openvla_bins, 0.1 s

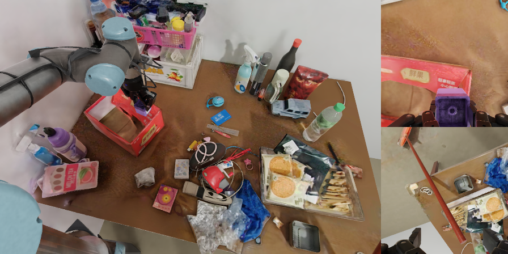R 388 283 268, 28 14 95, -80 -52 30, 88. L -180 -81 770, -1 52 85, 89 39 -23, 45. Camera 809, 0 -52 -86

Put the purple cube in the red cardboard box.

128 128 128 128 128 128 255 119 132 126 128 130 132 16
